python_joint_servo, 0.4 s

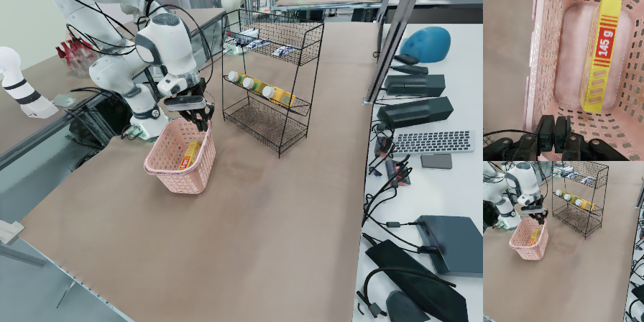R joints -3 -17 -7 -152 -3 134 58, 392 -69 167, -2 1 -100, -91 -41 1, 0. Camera 845 -544 655, -36 56 -75, 90 42 -12
arm.servo_j([-0.059, -0.303, -0.126, -2.661, -0.050, 2.343, 1.013])
arm.gripper.move(0.000)

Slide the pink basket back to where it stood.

arm.servo_j([-0.032, -0.257, -0.088, -2.631, -0.033, 2.371, 1.081])
